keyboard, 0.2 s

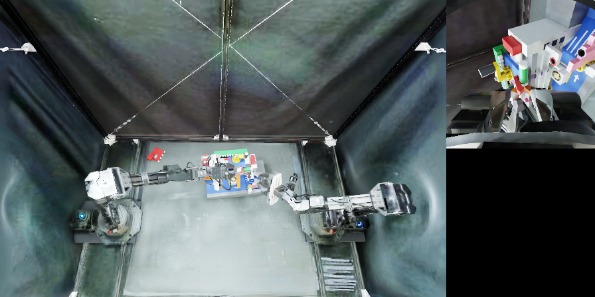R 172 1017 357, -58 44 68, 3 85 -52, 25. L 91 1023 391, 95 26 20, -10 -35 93, 13. Camera 1219, 3 90 43, 100 -3 0

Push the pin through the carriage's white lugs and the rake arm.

L> d2 r1 w1 i1 x13
